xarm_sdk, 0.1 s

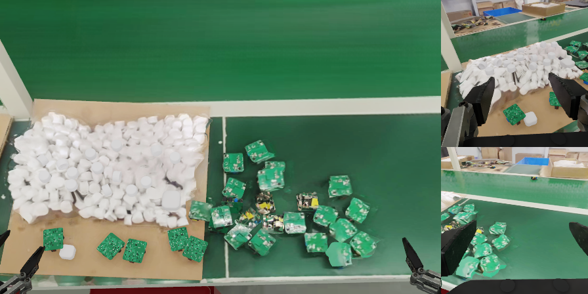R 425 -340 168, 94 24 -25, 25 -97 0, 100. L 432 325 158, 85 -42 -31, -44 -90 0, 61. Camera 109 16 1064, 47 -2 -88, -4 -100 0
right.set_servo_cartesian([425.0, -339.7, 168.3, 179.3, -75.6, 15.1])
right.set_gripper_position(850)
left.set_servo_cartesian([432.1, 324.7, 157.6, -179.8, -72.0, -26.3])
left.set_gripper_position(515)

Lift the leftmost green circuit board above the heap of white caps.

left.set_servo_cartesian([439.9, 336.1, 138.5, -179.6, -67.6, -34.5])
left.set_gripper_position(514)
